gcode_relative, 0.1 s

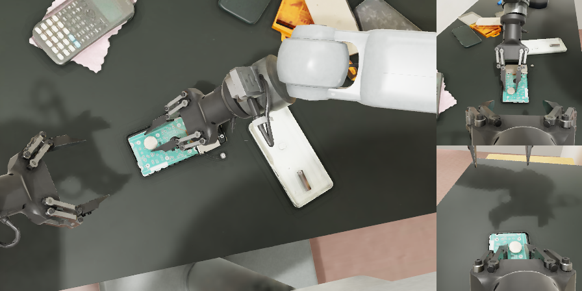R 305 122 19, -14 70 -70, 98 20 0, 30. L 263 218 117, 18 -72 -67, -97 -25 0, 86. Camera 178 173 858, 12 -18 -98, -18 -97 16

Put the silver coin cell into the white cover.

T1 G91 G1 X-1.2 Y-0.2 Z-0.8 A0.0 B0.0 C0.0 S18.0
T2 G91 G1 X0.0 Y0.0 Z0.0 A0.0 B0.0 C0.0 S86.1
